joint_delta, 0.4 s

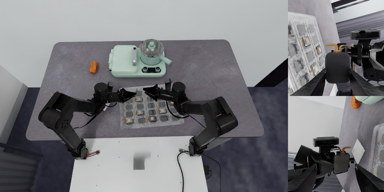R joints 23 90 29 51 -48 68, 295 -45 162, 32 94 -12, 17 -19 -97, 54. L joints -24 96 31 51 51 -62, 285 23 139, 22 -96 -17, -21 -21 95, 34. Camera -145 -11 916, 48 -3 -88, -3 -100 2

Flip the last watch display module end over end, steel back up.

R544543467673598684501 L447505461675369279494
